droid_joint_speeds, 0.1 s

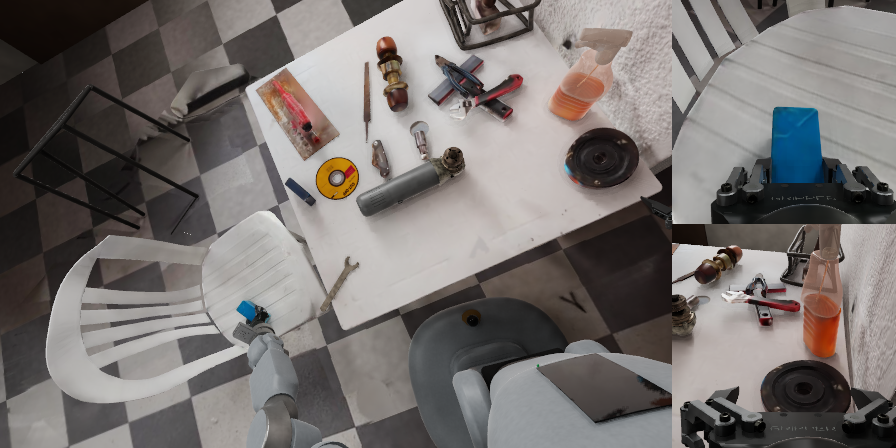R joints -120 73 72 135 19 -32 -38, 305 -344 183, 79 21 -57, 27 -96 2, 102. L joints 62 -48 5 -26 -85 -3 0, 346 707 -255, 49 42 -76, 66 -75 0, 44. Camera 208 137 947, 27 16 -95, -26 -94 -23

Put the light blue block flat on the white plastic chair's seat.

[0.00, 0.00, 0.00, 0.00, 0.00, 0.00, 0.00, 0.00, -0.06, -0.06, 0.02, 0.13, 0.03, -0.02, 0.06, 1.00]
